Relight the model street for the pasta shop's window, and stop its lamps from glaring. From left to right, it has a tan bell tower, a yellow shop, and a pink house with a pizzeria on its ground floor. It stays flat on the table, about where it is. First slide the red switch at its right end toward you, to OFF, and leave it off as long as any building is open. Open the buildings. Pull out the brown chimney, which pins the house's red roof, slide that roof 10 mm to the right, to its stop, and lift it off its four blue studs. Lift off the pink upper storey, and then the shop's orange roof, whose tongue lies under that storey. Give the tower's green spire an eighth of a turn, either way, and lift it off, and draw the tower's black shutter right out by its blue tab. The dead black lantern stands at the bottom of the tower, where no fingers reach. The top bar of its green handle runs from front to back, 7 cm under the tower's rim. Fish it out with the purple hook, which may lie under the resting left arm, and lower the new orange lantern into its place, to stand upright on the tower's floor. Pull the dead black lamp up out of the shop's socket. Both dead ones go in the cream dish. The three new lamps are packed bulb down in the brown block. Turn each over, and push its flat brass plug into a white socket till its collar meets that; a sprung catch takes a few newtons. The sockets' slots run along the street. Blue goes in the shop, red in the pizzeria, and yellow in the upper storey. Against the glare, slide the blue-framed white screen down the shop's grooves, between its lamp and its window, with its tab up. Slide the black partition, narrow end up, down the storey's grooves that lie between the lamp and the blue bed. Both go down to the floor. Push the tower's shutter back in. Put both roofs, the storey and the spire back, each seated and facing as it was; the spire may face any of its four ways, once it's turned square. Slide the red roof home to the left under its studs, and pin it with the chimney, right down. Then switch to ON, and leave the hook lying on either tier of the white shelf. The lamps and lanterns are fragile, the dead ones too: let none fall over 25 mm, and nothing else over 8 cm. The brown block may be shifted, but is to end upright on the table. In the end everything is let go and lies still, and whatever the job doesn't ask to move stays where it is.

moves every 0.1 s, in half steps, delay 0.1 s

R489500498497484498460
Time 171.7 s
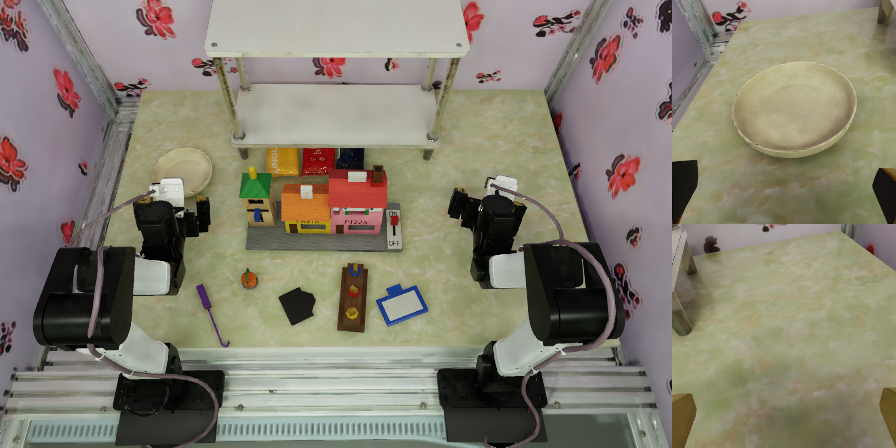C560 R582717391522539589597503475093 L412717389481538590598516514093

R478500497496468495460
R469500496493456493460
R461496493494448491476
R453488495497442491486
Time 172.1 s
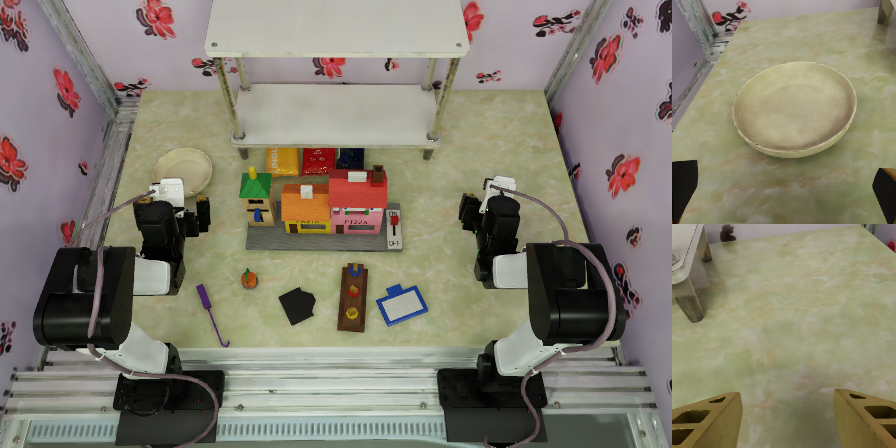C560 R581718391512542590599501486039 L412717389481538590598516514093

R450486495497440491500
R448486494497438491500
R447482496497436491500
R447474500500436490500
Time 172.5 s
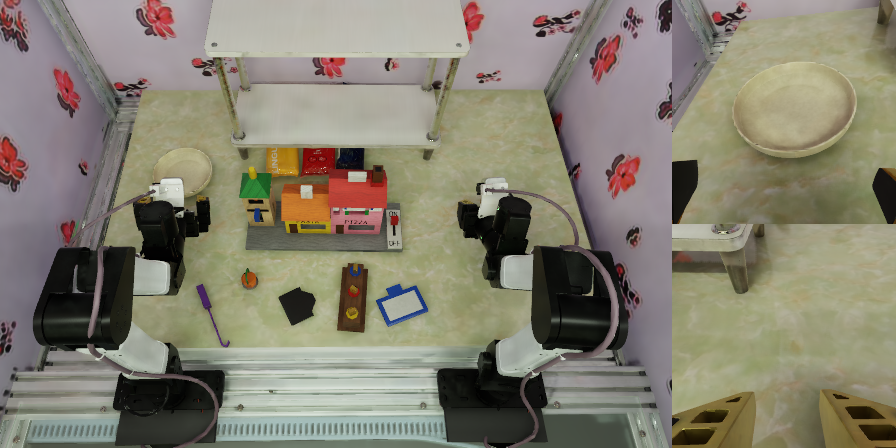C560 R575720389490547588599499512031 L412717389481538590598516514093

R447468503501436491500
R447470500501436491500
R449474497500436493500
R450480492497438493500
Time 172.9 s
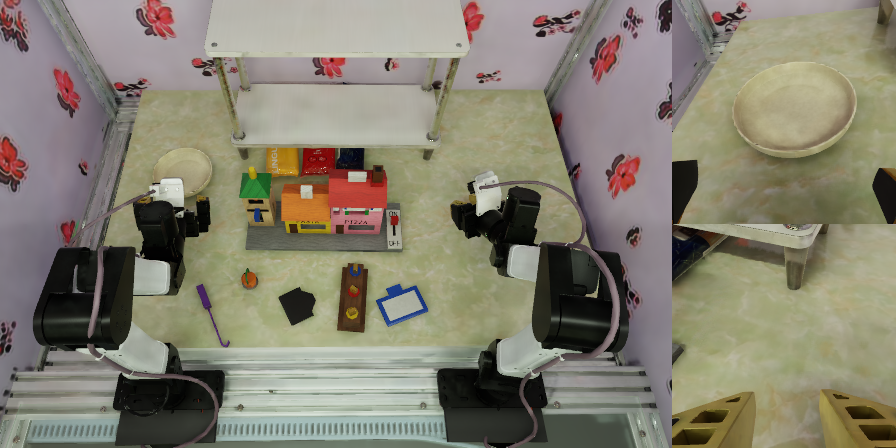C560 R570719390470549582593497536031 L412717389481538590598516514093

R449488490496438495500
R450498485492438494500
R452504482489438495500
R451502479489436495500
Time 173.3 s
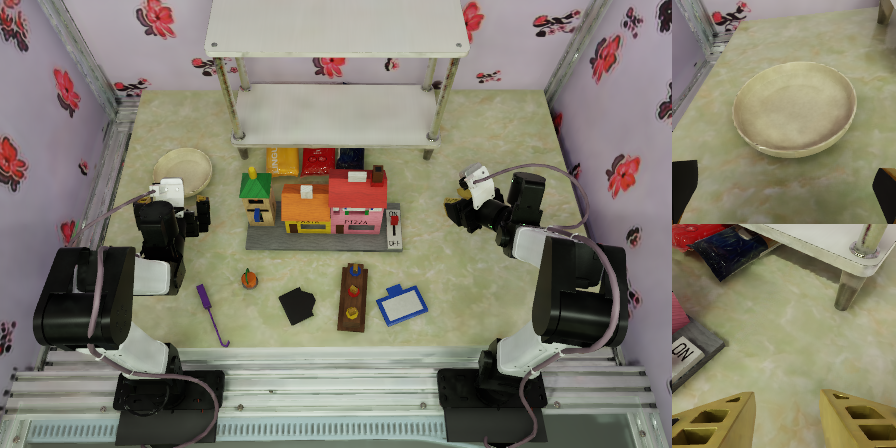C560 R563716390451551571580493560031 L412717389481538590598516514093

R448502477491436496500
R449502472488436497500
R448504467487436498500
R449502465486436500500
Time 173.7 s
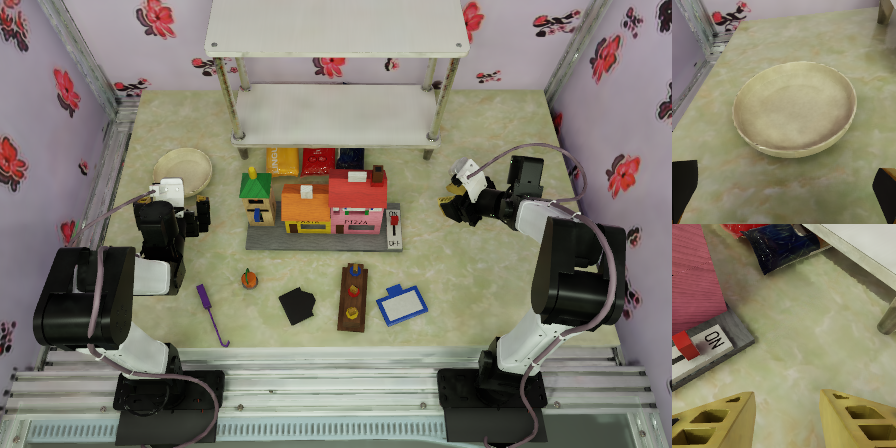C560 R558716391435556552557491581031 L412717389481538590598516514093

R444502462486436500500
R446500458484440502500
R451498455484446502500
R458498455483454503500
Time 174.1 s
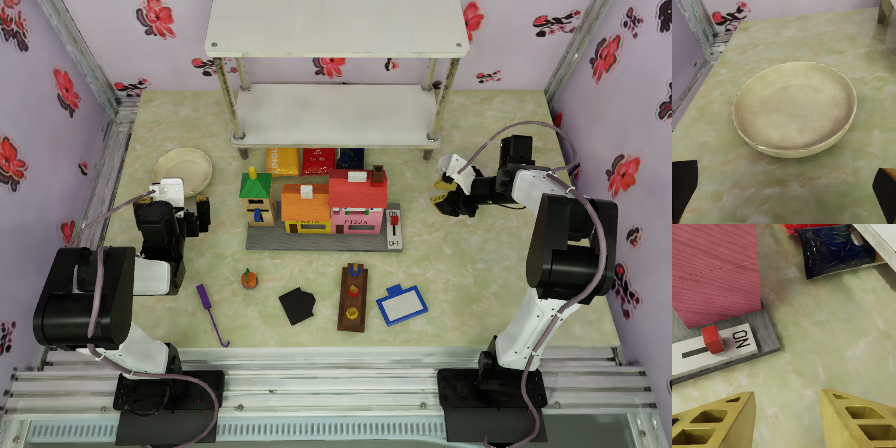C560 R552716392427561531532490594031 L412717389481538590598516514093

R469496457484468506500
R471496461484470506500
R470494465484470506500
R469492471484468506500
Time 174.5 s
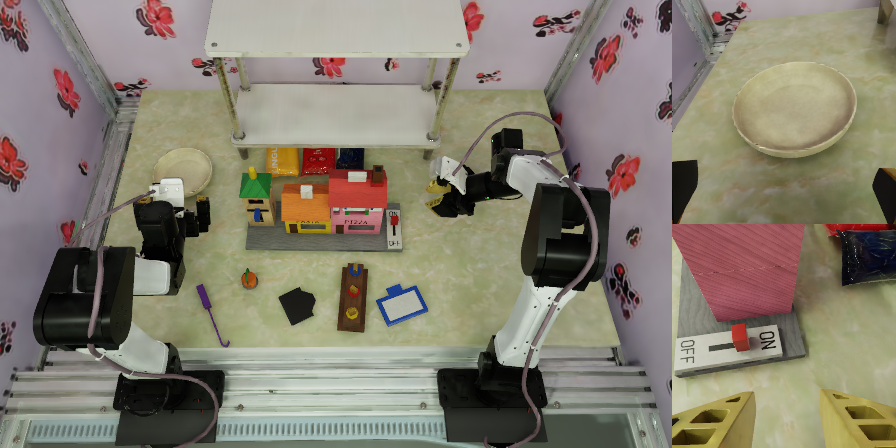C560 R549717389425563518517492598031 L412717389481538590598516514093

R468492469484470506500
R476492467483478508500
R482492466483486508500
R486494471484492509500
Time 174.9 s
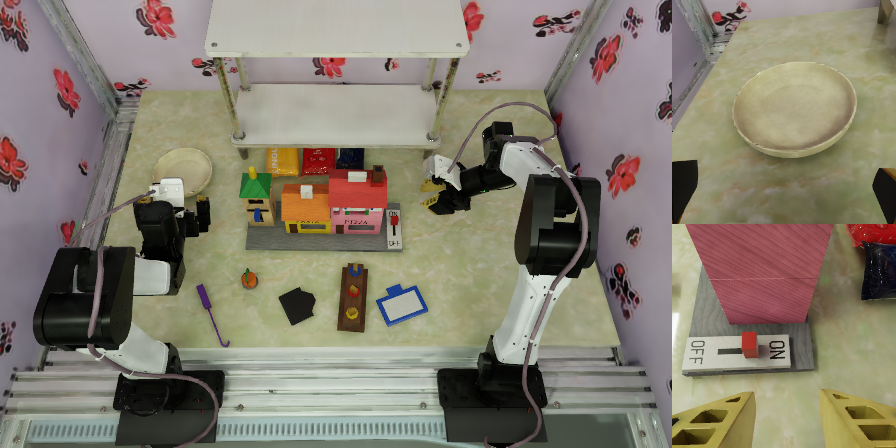C560 R547716389424564508504492600031 L412717389481538590598516514093

R488492475486494507500
R489492478486496507500
R487492479486496507500
R488494482487498508500
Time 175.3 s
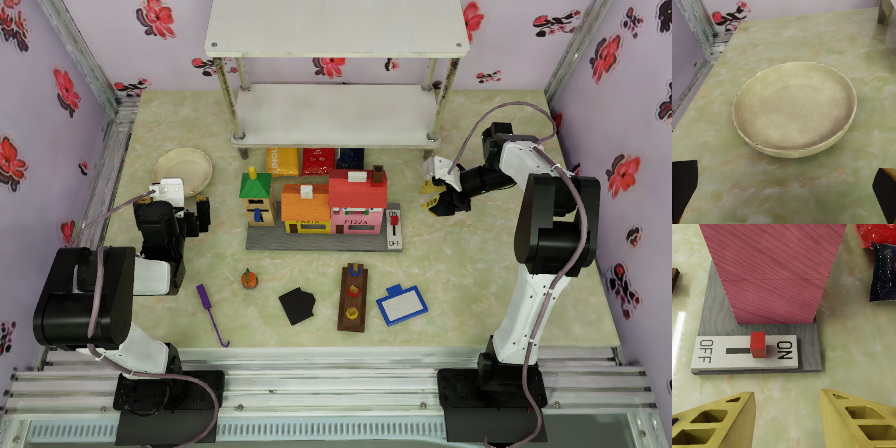C560 R546716388424564506503494600031 L412717389481538590598516514093

R490494483488498507500
R495496487492500504500
R497496493
hold
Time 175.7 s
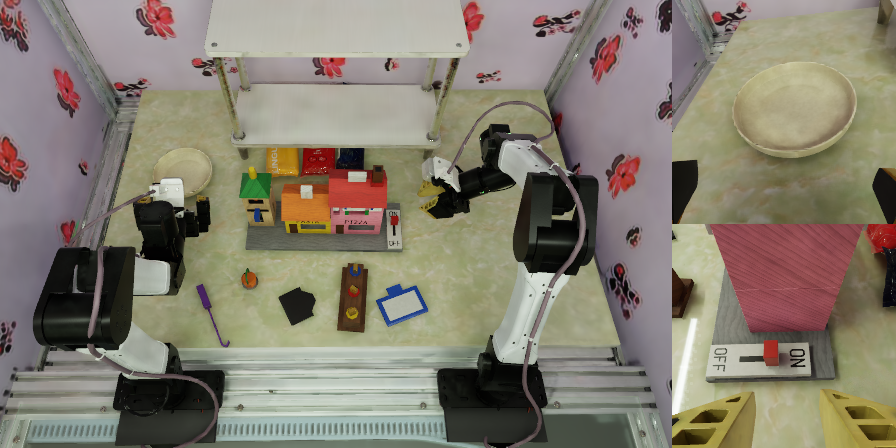C560 R545716386422562502502499600031 L412717389481538590598516514093

hold
hold
hold
R480514494
R459526489
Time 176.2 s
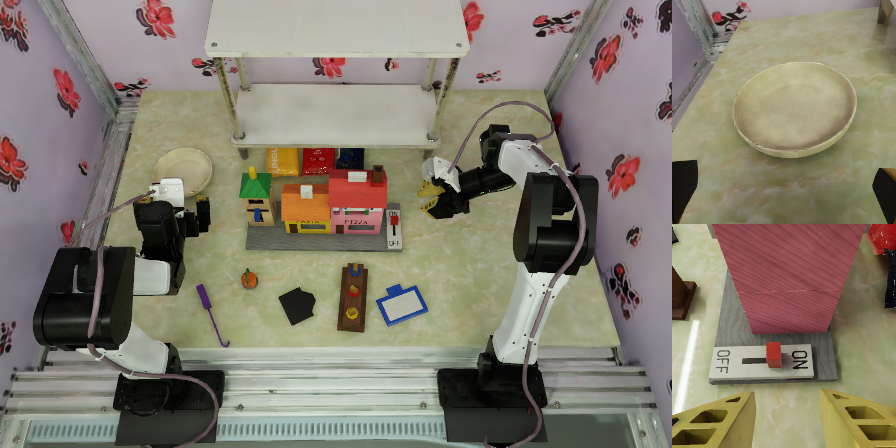C560 R545716385421562502502499600031 L412717389481538590598516514093

R444544486
R442550492
R456544508510506500500
R465540520512508501500
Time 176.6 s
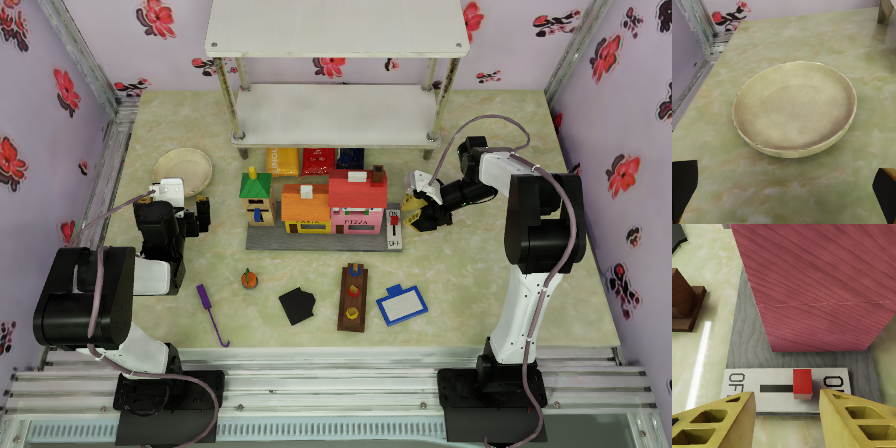C560 R536723381421562496498504600031 L412717389481538590598516514093

R472538520512508501500
R477540513510508500500
R485532497506506499500
R495524487504506498500
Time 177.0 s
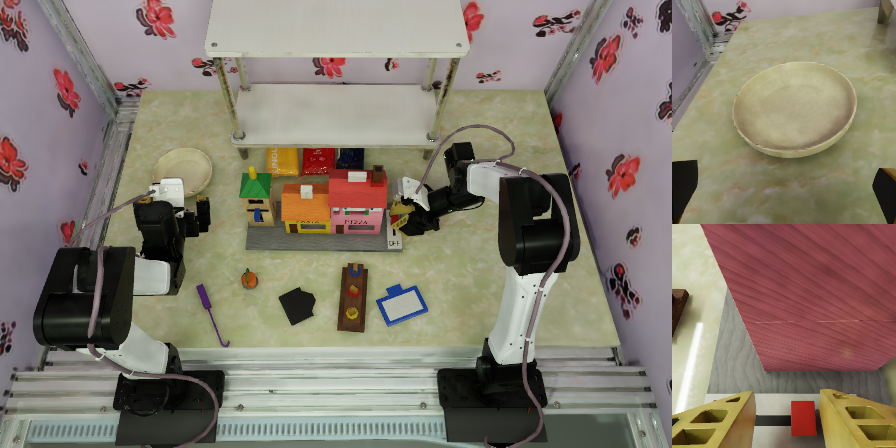C560 R531728381421561499499501600031 L412717389481538590598516514093

R501514484504506498500
R502508487506504499500
R502498489508504498500
R501490491508504498500
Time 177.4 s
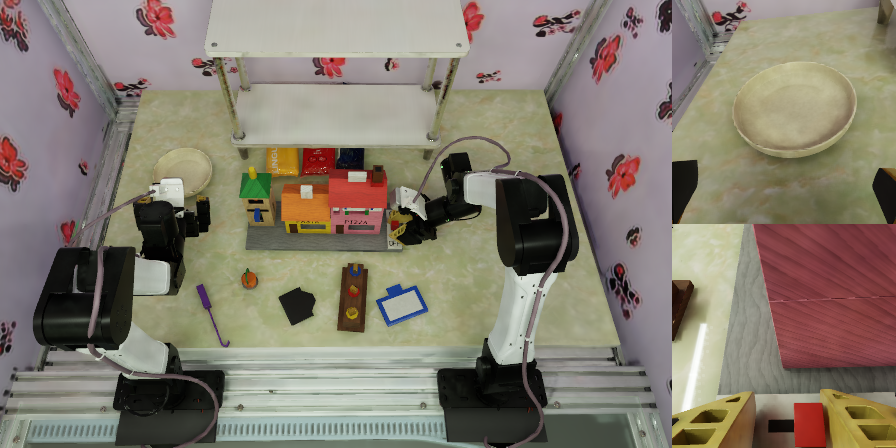C560 R530732377421561498500503600031 L412717389481538590598516514093

R501486488508504498500
R501486488508504498500
R502486487510504500500
R501486491511504498500
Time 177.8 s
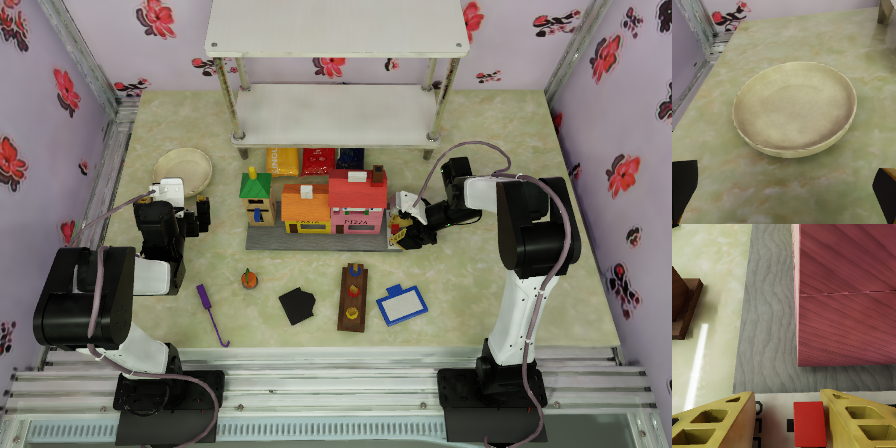C560 R530732375421561498500503600031 L412717389481538590598516514093

R501486496511502498500
R500486500508502498500
R501486498507502497500
R500486500507502497500
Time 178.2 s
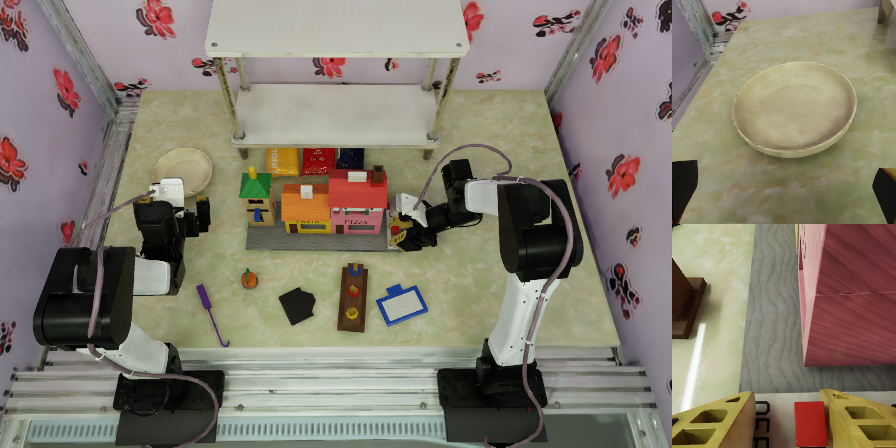C560 R530732374421561499501502600031 L412717389481538590598516514093

R500486500507502497500
R501488498506502499500
R503492499
hold
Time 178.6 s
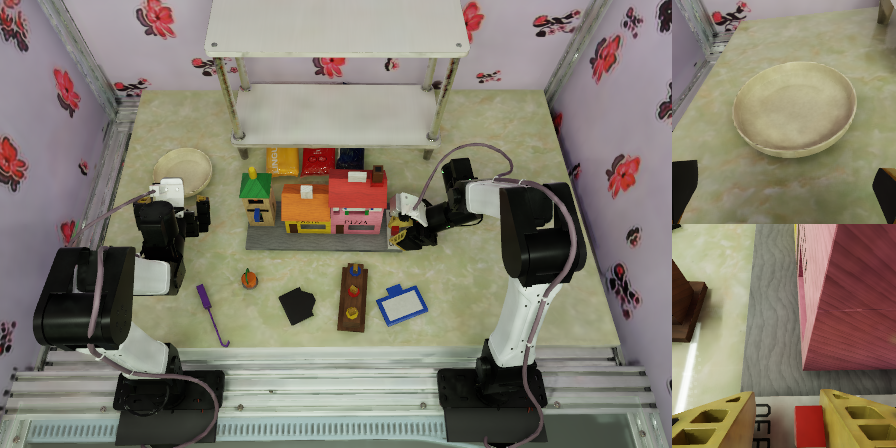C560 R530730374421562501501499600031 L412717389481538590598516514093

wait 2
R516490508
R530480516
R551446510
R569416508500500500500
